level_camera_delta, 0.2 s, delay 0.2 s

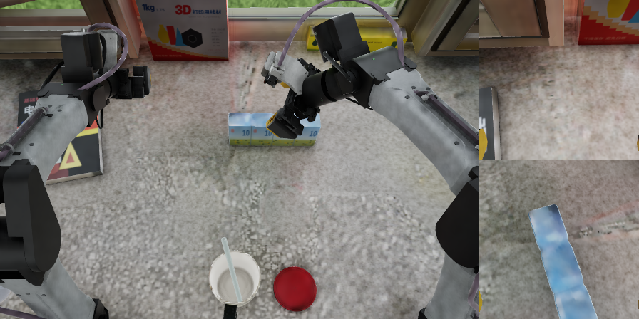R 79 624 435, -60 76 25, 33 -4 94, 94. L -266 656 530, 0 66 75, 100 0 -1, 94. Camera 800, 0 90 44, 100 0 0

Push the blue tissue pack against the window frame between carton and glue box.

R512519471497547507500 L500500500500500500501
